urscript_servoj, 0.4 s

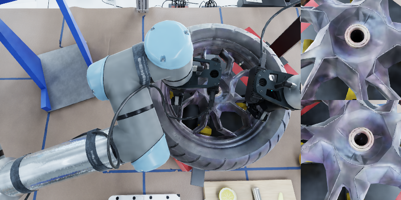R joints 41 -88 131 -81 108 -11, 405 -323 237, 26 14 -96, 94 -27 21, 14. L joints -29 -153 -87 -89 -106 26, 443 -126 234, 14 -22 -96, -97 16 -18, 14. Camera 211 -19 794, 33 -2 -94, -3 -100 1
servoj([0.7183, -1.5288, 2.2846, -1.4064, 1.8845, -0.1908]) # right
rq_move(214) # right
servoj([-0.4997, -2.6721, -1.5202, -1.5521, -1.8428, 0.4608]) # left
rq_move(216) # left

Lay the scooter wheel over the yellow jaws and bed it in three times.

servoj([0.7321, -1.5207, 2.2772, -1.4147, 1.9176, -0.1975]) # right
rq_move(254) # right
servoj([-0.5074, -2.6783, -1.5083, -1.5433, -1.8743, 0.4650]) # left
rq_move(255) # left
